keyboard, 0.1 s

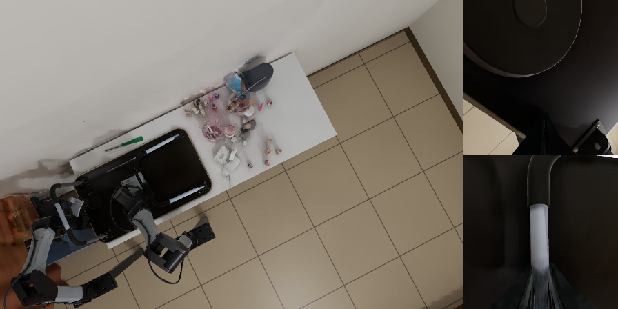R -390 1434 -10, -8 85 52, 88 -18 44, 15. L -631 1443 -165, 44 90 3, 89 -43 -13, 0. Camera 1466, 1 100 9, 100 -1 0

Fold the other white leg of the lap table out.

R> d2 r15 w1 k1 j3 x4
